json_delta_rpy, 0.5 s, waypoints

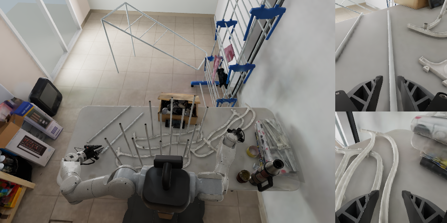R 518 -553 75, 62 -56 -55, -67 -74 0, 36. L 325 522 68, 67 -48 -57, -61 -79 -4, 21. Camera -193 -2 1379, 56 2 -83, 6 -100 1

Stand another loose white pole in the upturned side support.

{"right": {"position": {"x": 0.1, "y": 0.1, "z": -0.2}, "rotation": {"roll": 0.0, "pitch": 0.0, "yaw": -0.1}}, "left": {"position": {"x": -17.7, "y": 5.8, "z": -20.2}, "rotation": {"roll": -1.5, "pitch": 2.5, "yaw": 3.5}}}
